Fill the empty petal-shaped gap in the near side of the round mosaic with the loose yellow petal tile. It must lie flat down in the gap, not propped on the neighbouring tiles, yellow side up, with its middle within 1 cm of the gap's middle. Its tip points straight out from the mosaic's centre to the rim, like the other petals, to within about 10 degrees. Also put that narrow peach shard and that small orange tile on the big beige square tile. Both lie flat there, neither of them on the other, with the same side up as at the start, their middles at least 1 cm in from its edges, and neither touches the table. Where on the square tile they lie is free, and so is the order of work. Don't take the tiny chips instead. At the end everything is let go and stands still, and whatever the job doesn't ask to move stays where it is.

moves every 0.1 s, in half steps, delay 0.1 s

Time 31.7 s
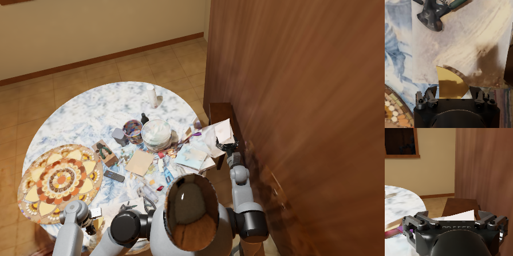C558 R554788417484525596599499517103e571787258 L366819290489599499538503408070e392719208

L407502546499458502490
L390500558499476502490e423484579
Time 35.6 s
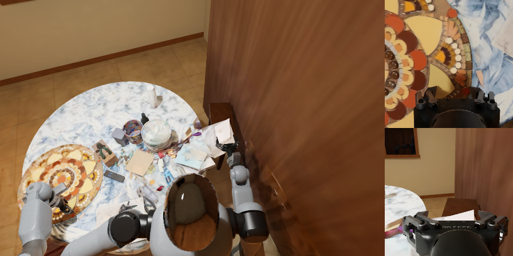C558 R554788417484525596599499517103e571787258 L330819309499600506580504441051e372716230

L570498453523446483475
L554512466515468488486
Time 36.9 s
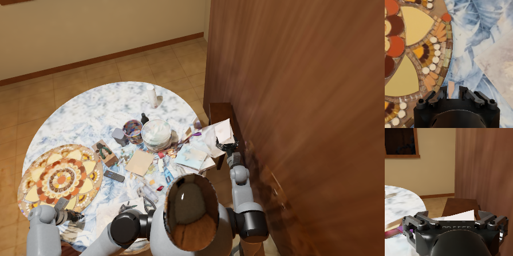C558 R554788417484525596599499517103e571787258 L342828302506598519593502464026e383723218

L498508499
L498504499
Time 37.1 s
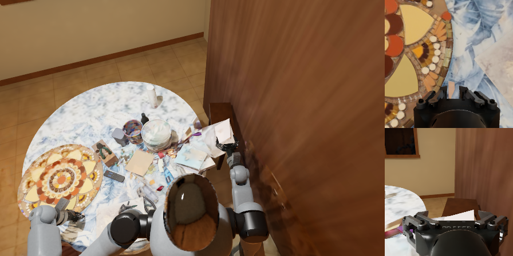C558 R554788417484525596599499517103e571787258 L342828302506598519593502464026e383724218

L497502501499500502481
L497502501499500502481
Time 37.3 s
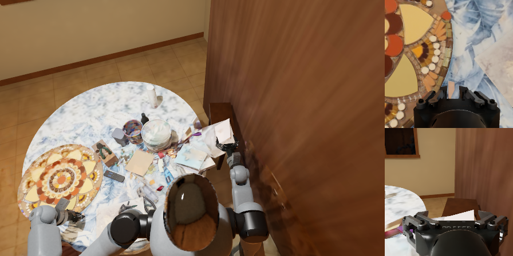C558 R554788417484525596599499517103e571787258 L341829302505598519593502464020e383724218

L500500500500500500488
hold
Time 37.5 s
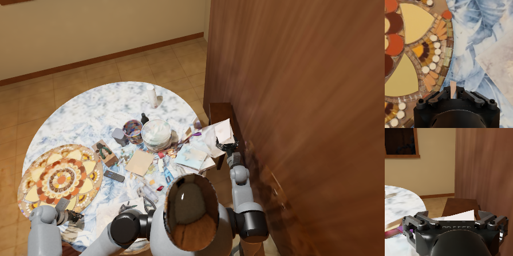C558 R554788417484525596599499517103e571787258 L341829302505598519593502464013e383724218

hold
hold
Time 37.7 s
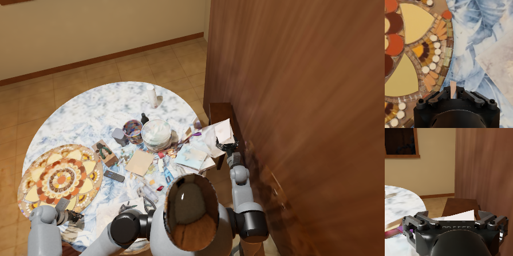C558 R554788417484525596599499517103e571787258 L341829302505598519593502464013e383724218

L500490500
L500480500
L499464502e498474495
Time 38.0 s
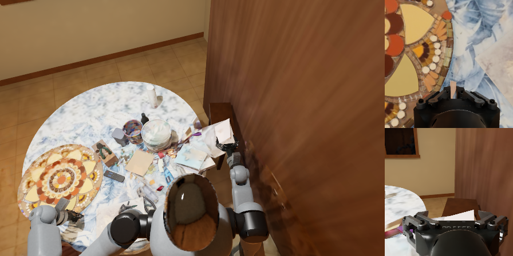C558 R554788417484525596599499517103e571787258 L341827303505598519593502463013e383722218

L500456500e498470493
L500470500
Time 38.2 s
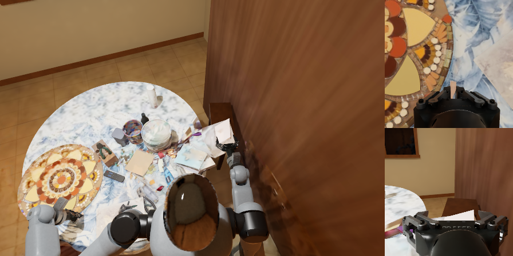C558 R554788417484525596599499517103e571787258 L341824303505598519593502464013e383721217

L500490500
hold
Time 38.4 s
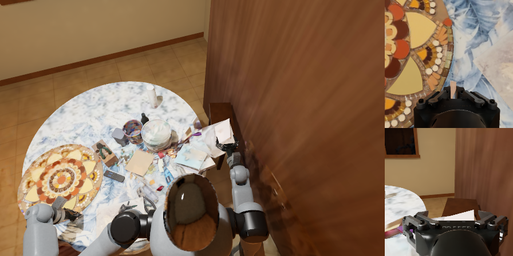C558 R554788417484525596599499517103e571787258 L341821303505598519593502463013e382719217

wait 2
L511482510
L523462525500502500490
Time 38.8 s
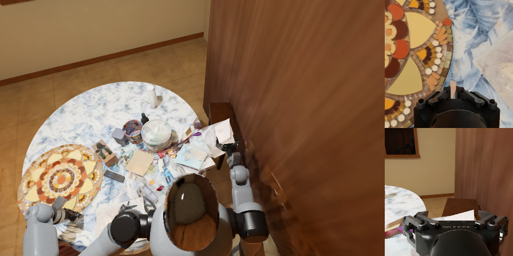C558 R554788417484525596599499517103e571787258 L342820303505598518593502464013e382719217

L553472561502518501490
L575490588500530500490
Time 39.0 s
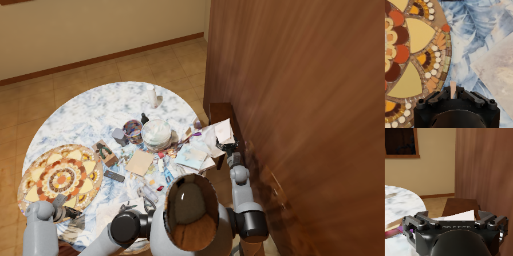C558 R554788417484525596599499517103e571787258 L346817308506598519592502460013e380718219

L589498602500542500490e445484565
L590498604502550501490
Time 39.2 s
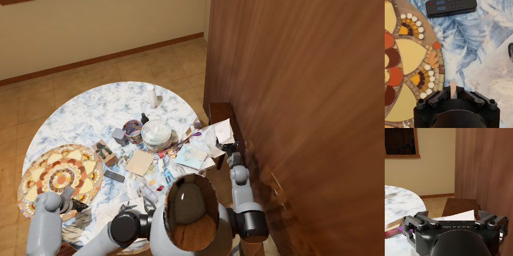C558 R554788417484525596599499517103e571787258 L354816319508598518585502447013e375717225

L594502599500556500490
L593502601500560500490
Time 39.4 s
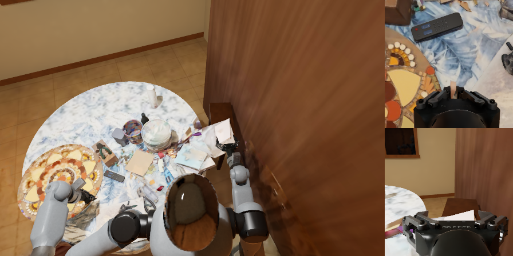C558 R554788417484525596599499517103e571787258 L364816330512598515573502431013e369715235

L591500602500564500490
L587500601500564500490
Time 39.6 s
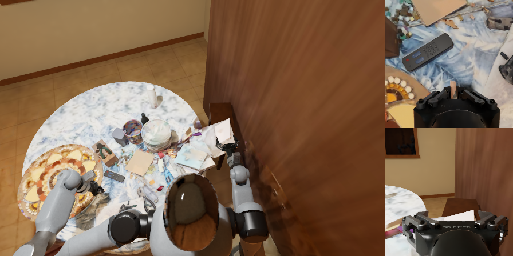C558 R554788417484525596599499517103e571787258 L375816341515598512554502416013e363712248

L583500600500562500490
L583502600500562500490
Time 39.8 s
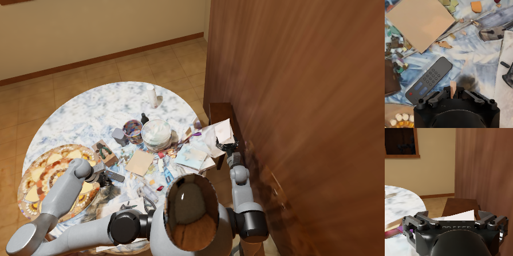C558 R554788417484525596599499517103e571787258 L384816352518598509533502406013e359707265

L581502601500558500490
L579502600499556502490
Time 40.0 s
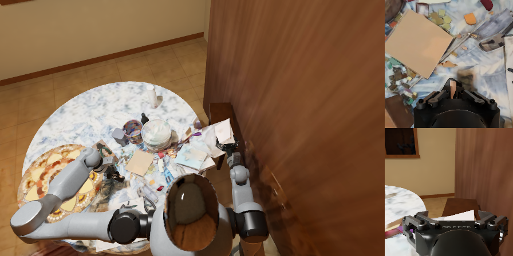C558 R554788417484525596599499517103e571787258 L395816364520598505511503401013e359701283

L576504597499550502490
L577504600501544503490
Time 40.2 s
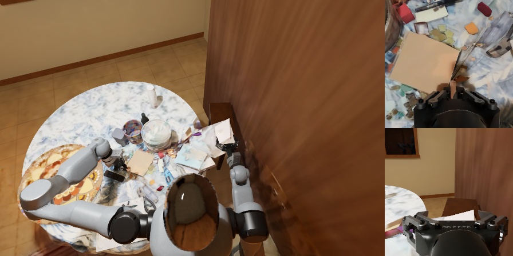C558 R554788417484525596599499517103e571787258 L404816374521598500491502400013e362697300

L566516594501528503490
L563528586502518501490
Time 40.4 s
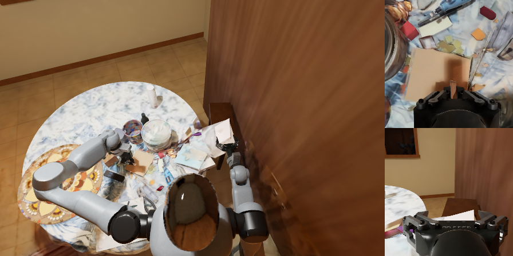C558 R554788417484525596599499517103e571787258 L413817384520598498479503402013e368695314

L531542549500508500490
L510546525
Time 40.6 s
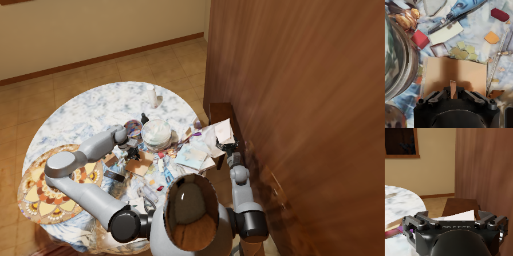C558 R554788417484525596599499517103e571787258 L418821390520598498475503403013e372696322

L495536507
L499520504
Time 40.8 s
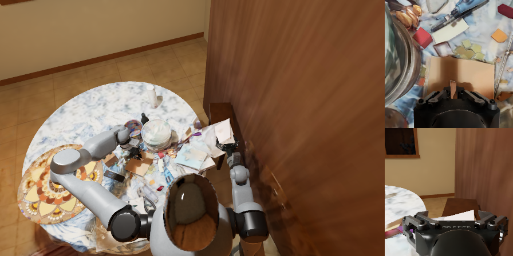C558 R554788417484525596599499517103e571787258 L417825390520598497475502403013e374698325

L499510504500500500516
L499506502500500500516e507490509
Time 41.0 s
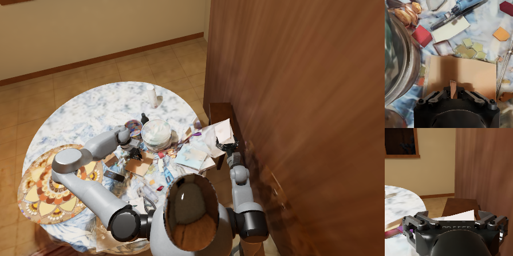C558 R554788417484525596599499517103e571787258 L417826390520598497475502403014e374698326

L499502502502500501513e506490506
hold
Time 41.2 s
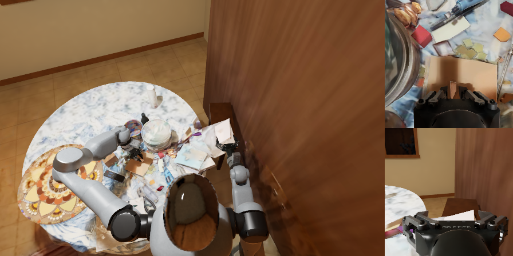C558 R554788417484525596599499517103e571787258 L417827390520598498476503403026e375698326

hold
hold
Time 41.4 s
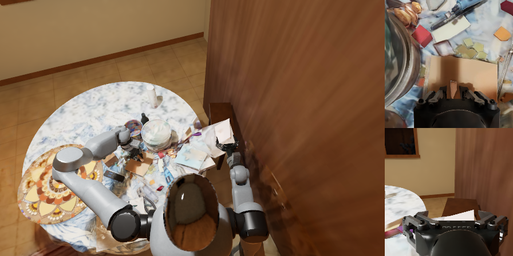C558 R554788417484525596599499517103e571787258 L417827390520598498475503403027e375697326

hold
L500488500
L500478500
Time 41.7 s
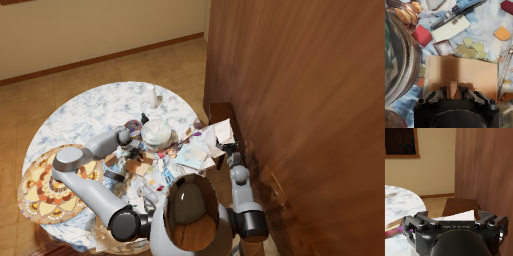C558 R554788417484525596599499517103e571787258 L417826390520598498475503403027e375697326

L506460489499494497500
L510448478499488496500
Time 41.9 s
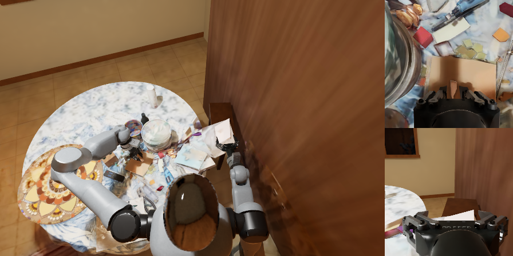C558 R554788417484525596599499517103e571787258 L417822390520598498477502403027e373695324

L530458447502470488500
L548476419502454482500
